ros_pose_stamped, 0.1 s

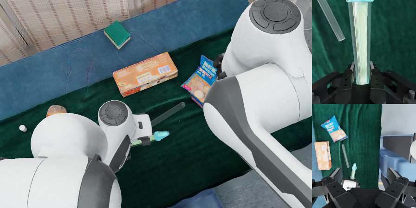R 330 -250 495, -1 0 -100, -100 0 1, 85. L 419 -5 97, -1 0 -100, -98 22 1, 24. Camera 139 6 1252, 30 -13 -94, -39 -92 0
right_pose: {position: {x: 0.3297, y: -0.2498, z: 0.4955}, orientation: {x: 0.706, y: -0.708, z: -0.004, w: 0.002}}
right_gripper: {position: 0.0850}
left_pose: {position: {x: 0.4188, y: -0.0051, z: 0.0971}, orientation: {x: 0.626, y: -0.780, z: -0.001, w: 0.005}}
left_gripper: {position: 0.0241}

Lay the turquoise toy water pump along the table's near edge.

left_pose: {position: {x: 0.4056, y: -0.0004, z: 0.0947}, orientation: {x: 0.632, y: -0.775, z: -0.001, w: 0.005}}
left_gripper: {position: 0.0000}
